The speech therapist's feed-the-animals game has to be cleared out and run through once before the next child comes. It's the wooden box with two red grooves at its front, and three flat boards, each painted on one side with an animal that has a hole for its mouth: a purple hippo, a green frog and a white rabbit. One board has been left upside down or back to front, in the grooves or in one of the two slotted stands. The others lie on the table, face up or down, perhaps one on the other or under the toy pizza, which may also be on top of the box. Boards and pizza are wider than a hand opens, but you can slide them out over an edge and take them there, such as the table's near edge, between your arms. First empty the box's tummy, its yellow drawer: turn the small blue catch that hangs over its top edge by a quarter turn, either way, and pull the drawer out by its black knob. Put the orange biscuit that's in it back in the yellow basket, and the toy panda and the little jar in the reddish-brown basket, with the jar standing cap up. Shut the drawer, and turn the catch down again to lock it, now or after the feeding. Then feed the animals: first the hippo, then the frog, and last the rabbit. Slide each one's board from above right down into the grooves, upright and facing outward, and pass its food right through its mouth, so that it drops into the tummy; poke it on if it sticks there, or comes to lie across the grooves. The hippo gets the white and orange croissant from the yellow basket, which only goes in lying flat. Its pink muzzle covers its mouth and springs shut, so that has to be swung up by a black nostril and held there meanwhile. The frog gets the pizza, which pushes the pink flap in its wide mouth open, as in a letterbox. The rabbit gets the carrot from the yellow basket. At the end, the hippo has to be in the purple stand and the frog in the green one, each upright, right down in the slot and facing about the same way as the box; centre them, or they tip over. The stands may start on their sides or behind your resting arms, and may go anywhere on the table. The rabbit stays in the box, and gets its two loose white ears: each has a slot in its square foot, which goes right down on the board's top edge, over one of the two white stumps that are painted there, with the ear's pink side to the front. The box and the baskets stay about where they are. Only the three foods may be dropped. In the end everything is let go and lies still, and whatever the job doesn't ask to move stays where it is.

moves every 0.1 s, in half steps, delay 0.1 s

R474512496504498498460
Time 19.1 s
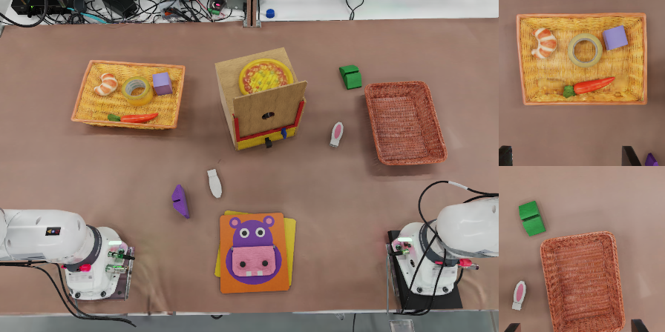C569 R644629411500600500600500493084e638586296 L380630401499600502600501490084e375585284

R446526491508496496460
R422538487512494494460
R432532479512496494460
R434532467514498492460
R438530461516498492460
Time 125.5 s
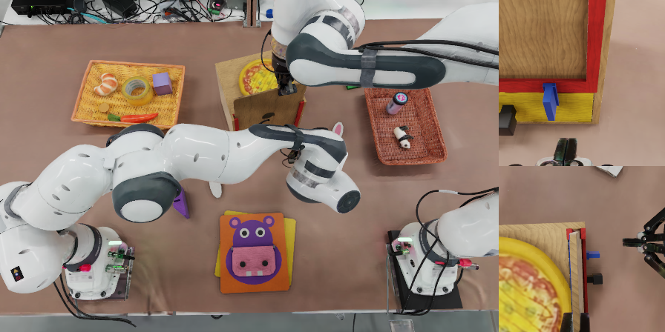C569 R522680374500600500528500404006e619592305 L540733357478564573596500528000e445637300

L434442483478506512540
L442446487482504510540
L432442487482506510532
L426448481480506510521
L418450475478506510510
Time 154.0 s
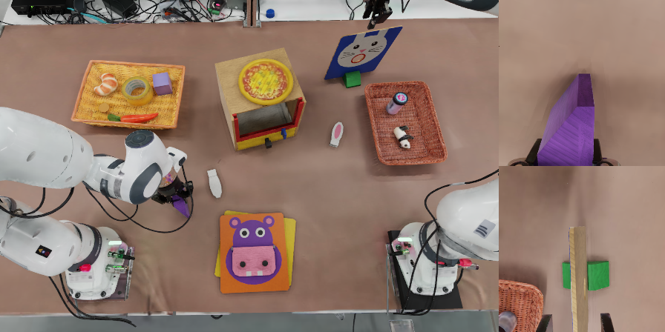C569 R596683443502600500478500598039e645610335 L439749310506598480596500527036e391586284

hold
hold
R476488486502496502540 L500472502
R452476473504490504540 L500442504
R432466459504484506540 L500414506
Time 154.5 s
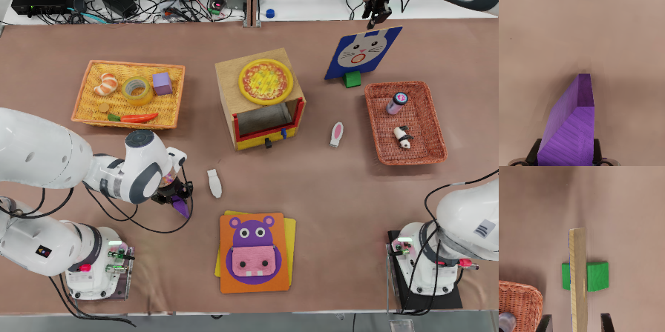C569 R593683443500600501477499597052e645610334 L438748309506597478596500527036e389586280

R444468459502486504532 L500418510
R449466455504484502520 L496420532506498500490
R449464453504482504508 L489430548506498502490
R441462449504480504500 L483436562
R456470459504482504500 L487452554
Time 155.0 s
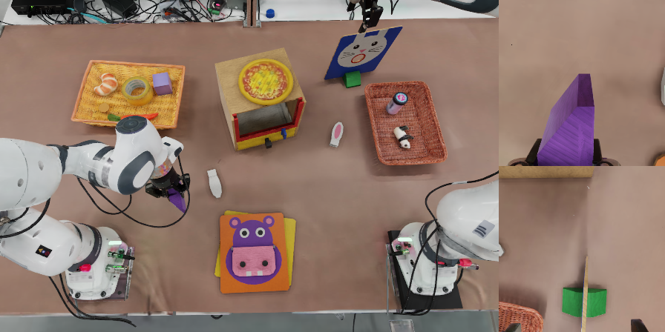C569 R579677436496600503468496595084e644606331 L438733313506598480597500526036e381584265

R457470457504482502500 L487458566
R453468455504480504500 L485460574
R445464451504478504500 L479458586
R456468459504482504500 L485466572
R457468457504482502500 L475468572
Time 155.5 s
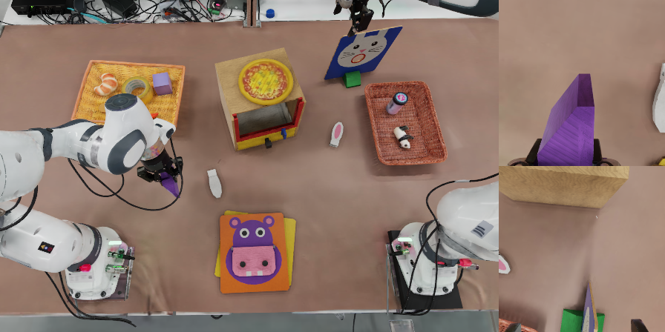C569 R569673428493600504460494592084e643603327 L434726323505598480596501528036e379584261

R453468455504480504500 L467472572
R445466449506478504500 L455470579
R458470459506482504500e484474464 L463476568
R459470455506480502500 L455478565
R459468453506480502500 L447484561
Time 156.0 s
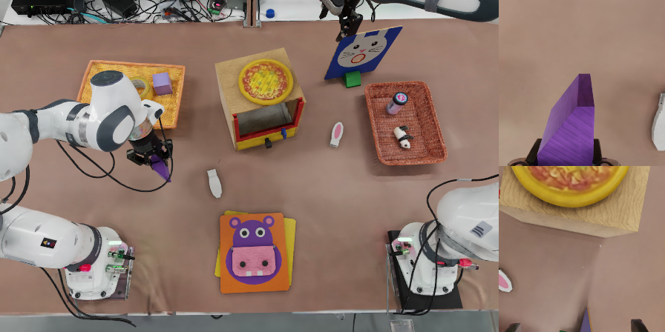C569 R557669420489599504451491587084e641600323 L426721334505598480596500529036e378584263

R449464447506478502500 L435484565
R461468458506482502500 L445488555
R459470455506482502500 L441490553
R457470453506480502500 L435492553
R449468447506478504500 L425492555
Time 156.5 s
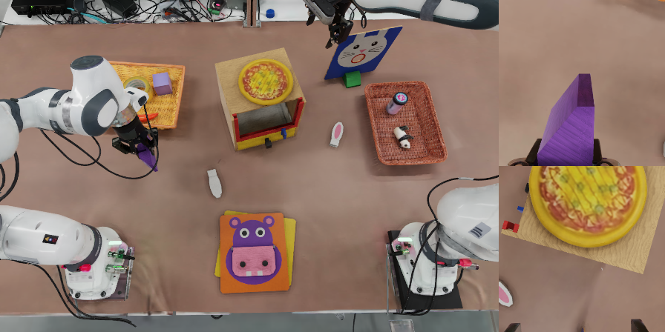C569 R547665410486599505443488581084e639597319 L415718343506598480596500529036e378584264

R461470458506482502500 L437494547
R461472456506482502500 L433496547
R459472451508480502500 L429498547
R453470443508478502500e481476454 L419500549
R465474456508482502500 L433502543
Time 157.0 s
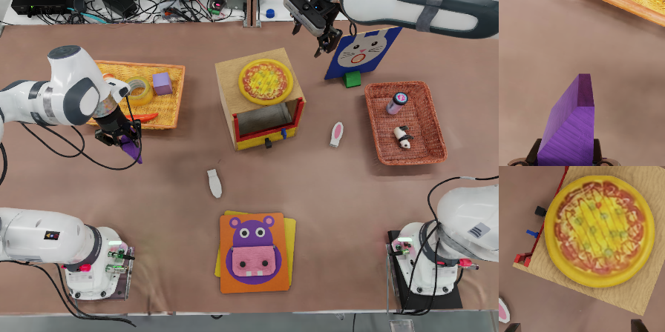C569 R535663398483598504434486574084e637594315 L400716349506598481596500528036e377584265

R465474454508482500500 L429504541
R463476450508482500500 L423506541
R455474441508480502500 L413508545
R465476456508482502500 L429510541
R465478454508482500500 L425512541
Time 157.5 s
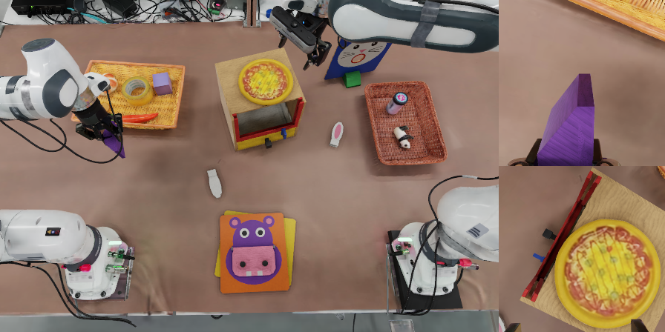C569 R527662387482598503428484567084e635592311 L387715353506598482596500529036e376584266

R463480452508480500500 L421516541
R455480441508478502500 L409516543
R463480456508482502500 L425518541
R465484452508482502500 L421520541
R465486450508482500500 L415520541
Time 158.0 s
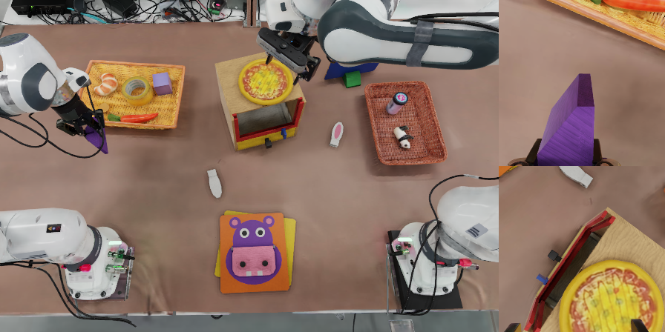C569 R519662375481598503421483559084e633591308 L374714356506598482596499529036e374584268

R459488441508480500500 L405520543
R465484456508482500500 L420520539
R465488452508482500500 L416520537
R461490448508480502500 L412522537
R455494435508478502500 L402522539
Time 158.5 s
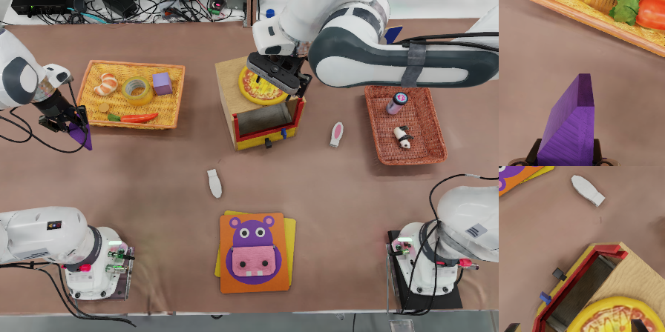C569 R513665363482598502416483551084e631590305 L360714359506598482596499529036e372584272

R463490452508482502500 L416522535
R465494450508482500500 L412524535
R465498448508480500500 L408524533
R459500437508478500500 L398524535
R463496450508482500500 L412526531
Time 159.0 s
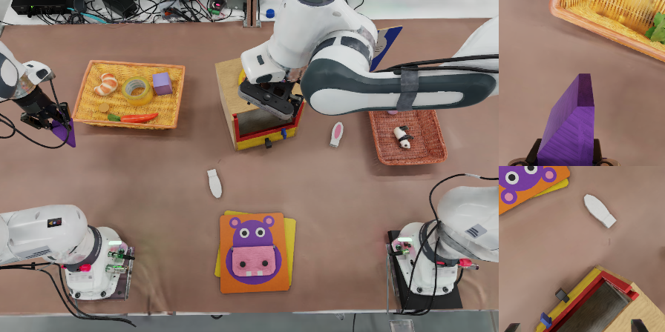C569 R508669349483598500410484541084e630589303 L344713362506598482596499529036e370584277

R465498448508482500500 L408528529
R465502446508482500500 L404530527
R463506438508480500500 L394532527
R467500452508482500500 L410530525
R469504450508482500500 L406536521
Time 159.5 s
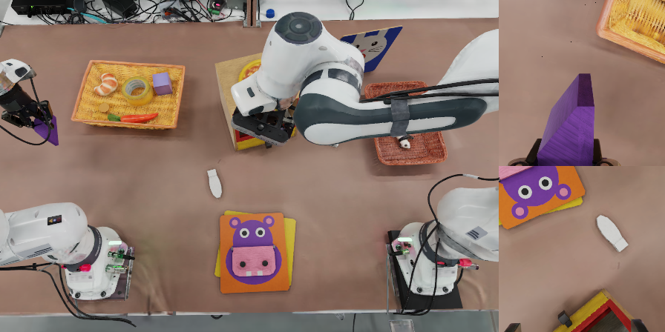C569 R504675337485599500407486534084e628589301 L330714363507598483596499529036e367585282

R469508448508480500500 L404538519494502500490
R467516440506478498500 L392542517494504500490
R471508454506482500500 L408540517496504502490
R471512454506482500500 L410552505496504502490
R473514452508482500500 L414562497496504502490
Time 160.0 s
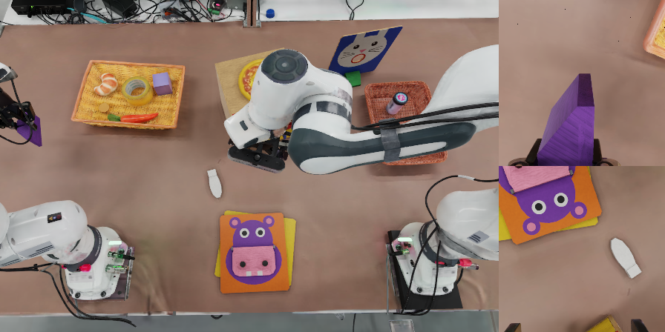C569 R502682324488599499404489525084e625588299 L316715363507598482595498530036e363586288

R473522442506480498500 L408572489496504502490
R475512456506484500500 L420566495
R475514454508482500500 L426576485
R477518454508482498500 L436584479498504504490
R479526446508480498500 L438594467498504504490
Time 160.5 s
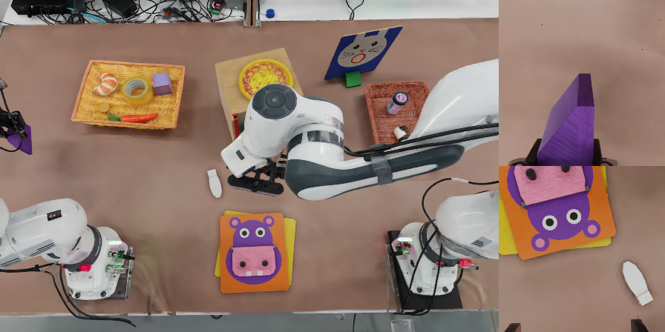C569 R502691311492600498402492516084e621589298 L305722357508598481595498530036e359588293

R477516458508484498500 L448584471
R479520458508482498500 L462590480
R481524458508482498500 L474594492500506502490
R483534452508482498500 L480600500500506502490
R480526460508484500500 L484590502
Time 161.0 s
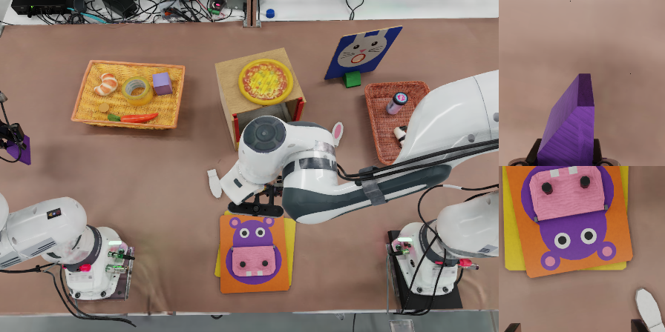C569 R503699300497600498400497507084e617589297 L300732352507598480596499530036e356590298

R480528460504486500500 L486582506
R478524464502486500500 L488570508
R476524466500486500500 L488562510
R474522468500488502500 L490558512
R474520470498490502500 L490554512
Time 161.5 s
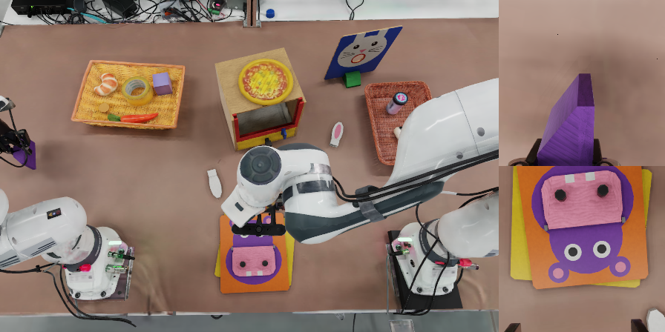C569 R505706293501600501400501501084e614590297 L299739351507597479596500529036e354593303

R474516476498490502500 L490552512
R474510480500490502500 L490550510
R472508484500492504500 L490550510
R472502488500492504500 L490546510
R470498492500494504500 L490550512
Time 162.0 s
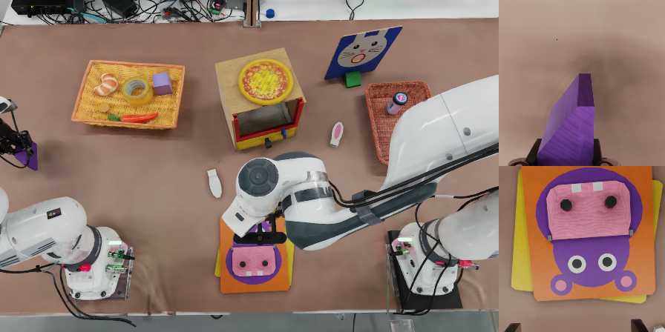C569 R505710289502600500400502498084e612592299 L299741351507597479596500529036e353593305

R470496498502494504500 L490554512
R470494500502494506500 L490556512
R470492500502496506500 L490554510
R470492498500496506500 L490548510
R474492498 L490544510
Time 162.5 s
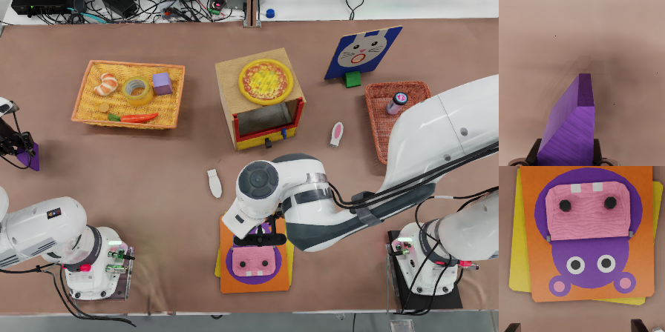C569 R504710289501600501400501497084e611592300 L299743351507597479596500529036e352594306

R478492498 L490540512
R484492500 L490538512
R492494500 L490538512
L492536508
R504498502 L492530504
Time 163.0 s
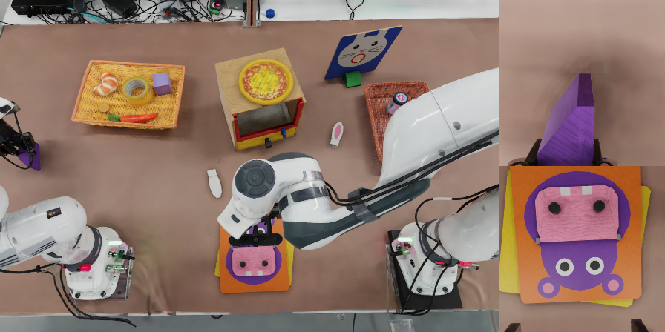C569 R501709289499600499400499496084e610593302 L299745352506598480596499528036e352595307

R506498502 L494518504
R506498502 L496508504
R506498502 L498498504
R504498502 L500494502
R504498502 L502494498
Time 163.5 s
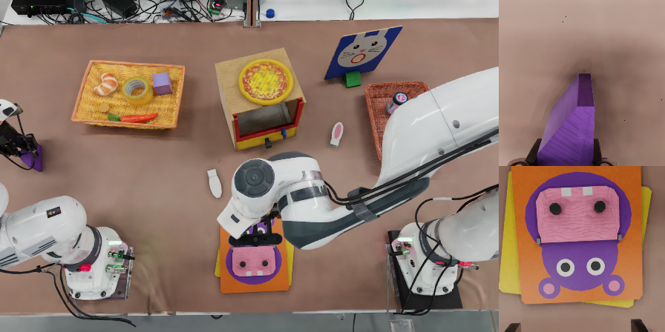C569 R501709289499600499400499496084e610593302 L298749353506598480596500528036e350597310

R502498502 L504496496
L504496496
L504496496
L504496496
L504496496
L504496496
L504496496
L504496496
L504496496500500500540
L504496496500500500540
L504496496500500500540
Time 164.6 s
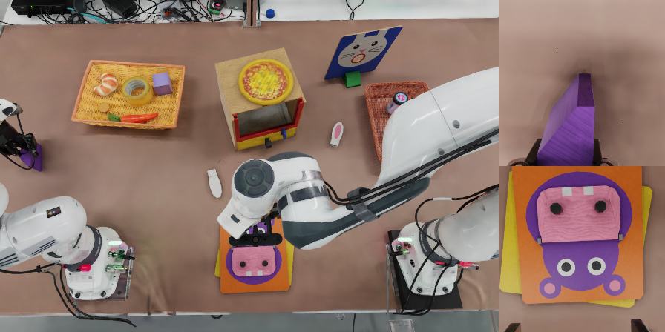C569 R501710289500600499400500496084e610593302 L297749353506598480596500528043e350597310

L504496496500500500540
L504496496500500500530
L504496496500500500519
L504496496500500500507
L502498498
